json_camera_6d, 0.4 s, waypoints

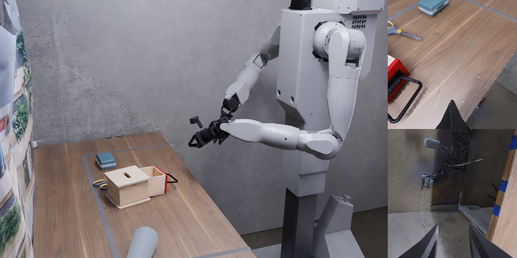R 123 68 2257, -31 95 8, -82 -23 -52, 34. L -15 72 2010, -71 40 57, 49 -29 82, 0. Base. Head 0 55. Camera 936, 0 -94 -34
{"right": {"position": [0.123, 0.068, 2.257], "rotation": [0.474, 0.228, -0.851, -0.822, -0.231, -0.520], "gripper": 0.034}, "left": {"position": [-0.015, 0.072, 2.010], "rotation": [-0.500, -0.866, -0.009, 0.494, -0.294, 0.818], "gripper": 0.000}, "base": [0.000, 0.000, 0.000], "head": [0.000, 0.957]}

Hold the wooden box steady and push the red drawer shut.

{"right": {"position": [0.123, 0.068, 2.257], "rotation": [0.461, 0.232, -0.857, -0.827, -0.239, -0.509], "gripper": 0.035}, "left": {"position": [-0.016, 0.072, 2.011], "rotation": [-0.497, -0.868, -0.008, 0.496, -0.292, 0.818], "gripper": 0.000}, "base": [0.013, 0.015, 0.000], "head": [0.000, 0.957]}
